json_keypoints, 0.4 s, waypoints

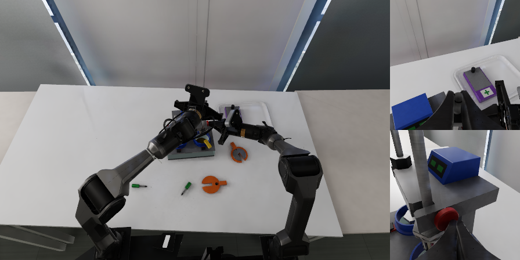R 448 -49 164, 37 89 -26, 93 -38 0, 0. L 425 -10 322, 83 -27 -48, -31 -95 0, 10. Camera -107 9 960, 55 1 -84, 4 -100 1
{"right": {"points": [403.8, -156.4, 194.5, 438.5, -45.3, 163.6, 457.0, -52.9, 163.7]}, "left": {"points": [325.5, 22.7, 379.9, 420.8, -23.8, 321.8, 430.1, 4.5, 321.9]}}

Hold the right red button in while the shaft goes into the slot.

{"right": {"points": [403.6, -156.6, 194.0, 437.7, -45.3, 163.2, 456.2, -52.8, 163.3]}, "left": {"points": [327.2, 22.1, 377.5, 423.6, -19.7, 318.8, 429.9, -0.7, 318.9]}}
